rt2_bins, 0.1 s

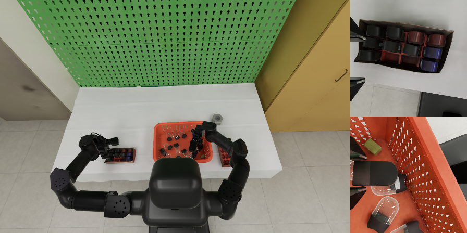R 425 -145 81, -23 0 -97, 37 93 -9, 37. L 356 502 167, -8 -7 -99, -98 -18 9, 53. Camera -89 -21 1403, 53 3 -85, 1 -100 -2

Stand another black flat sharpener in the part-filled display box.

0 127 136 130 133 131 118 255 128 122 129 124 133 138 122
